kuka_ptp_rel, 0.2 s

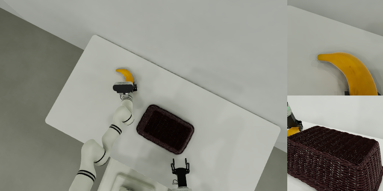R joints -39 107 -133 -108 28 5 -31, 269 -140 78, 79 33 -51, 41 -91 5, 58. L joints -57 -116 93 19 0 -38 -59, 561 277 22, 56 23 -80, 39 -92 0, 41. Camera 392 124 1292, 11 4 -99, 38 -92 0

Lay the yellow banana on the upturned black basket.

R: GRIP(59.6)
L: PTP_REL {A1 0.19, A2 0.02, A3 0.01, A4 0.66, A5 0.19, A6 -0.64, A7 -0.30}
L: GRIP(0.0)
